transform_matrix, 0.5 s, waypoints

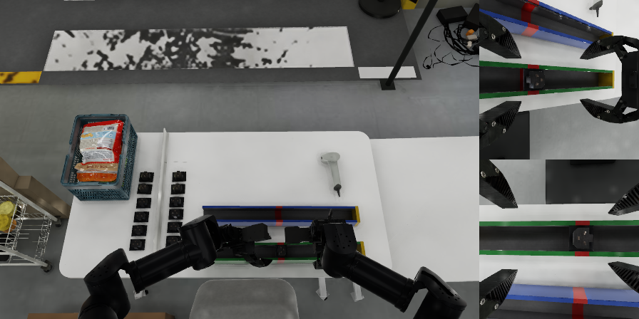R 354 -244 70, 0 1 -100, 100 -2 0, 94. L 357 -88 81, -2 -62 -79, -100 2 0, 71. Camera 70 6 1362, 45 0 -90, -4 -100 -1
right matrix: 0.025 1.000 0.003 0.354 1.000 -0.025 0.010 -0.244 0.010 0.003 -1.000 0.070; gripper: 0.094
left matrix: -0.019 -1.000 -0.016 0.357 -0.785 0.025 -0.619 -0.088 0.619 0.001 -0.785 0.081; gripper: 0.071

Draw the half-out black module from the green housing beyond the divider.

right matrix: 0.029 1.000 0.000 0.352 1.000 -0.029 0.005 -0.289 0.005 0.000 -1.000 0.046; gripper: 0.093
left matrix: -0.021 -1.000 -0.016 0.357 -0.787 0.026 -0.617 -0.134 0.617 0.000 -0.787 0.080; gripper: 0.072
